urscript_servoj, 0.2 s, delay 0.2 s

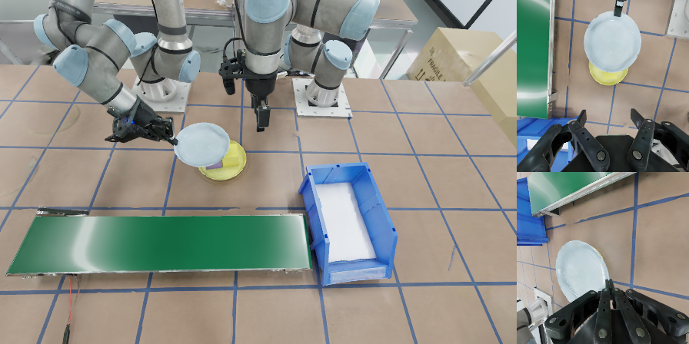R joints 73 -102 136 -116 -63 -20, 363 -219 121, 0 47 -88, 0 -88 -47, 3. L joints -116 -88 -107 -74 90 57, 362 49 231, 0 0 -100, -99 -15 0, 88. Camera 811 13 702, -50 6 -86, 2 100 6
servoj([1.2726, -1.7835, 2.3671, -2.0250, -1.1004, -0.3436]) # right
rq_move(245) # right
servoj([-2.0194, -1.5352, -1.8703, -1.2984, 1.5732, 0.9888]) # left
rq_move(0) # left

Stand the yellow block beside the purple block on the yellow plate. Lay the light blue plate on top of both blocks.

servoj([1.4359, -1.6755, 2.4133, -2.2616, -1.0812, -0.1602]) # right
rq_move(255) # right
rq_move(1) # left
